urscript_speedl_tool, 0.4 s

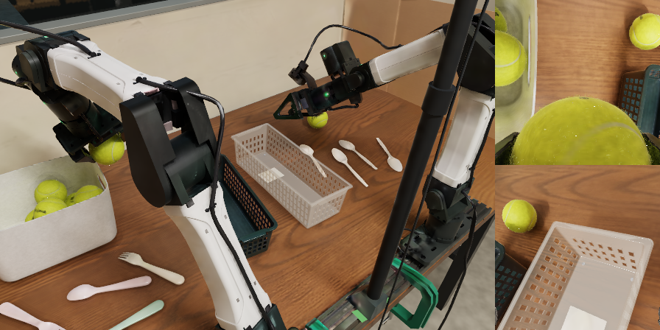R 103 488 869, -80 56 22, 48 37 80, 92. L -273 422 615, 5 88 47, 78 -33 54, 65. Camera 655, 0 60 80, 100 -1 0

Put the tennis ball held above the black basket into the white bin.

speedl(in_tool([0.018, 0.217, -0.010, -0.72, -0.61, 0.36]), a=5) # right
rq_move(0) # right
speedl(in_tool([0.005, -0.139, 0.111, 0.19, -0.18, 0.14]), a=5) # left
rq_move(190) # left
